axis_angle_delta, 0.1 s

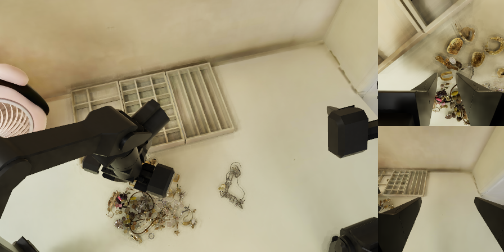R 191 -268 289, 76 15 -64, 20 -98 0, 86. L 192 124 12, -1 2 -100, -41 -91 -1, 29. Camera -60 16 721, 48 -4 -88, -8 -100 0

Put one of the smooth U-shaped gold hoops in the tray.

right position: 0.0 0.0 0.0
left position: 0.0 0.0 0.0; gripper: 3.0
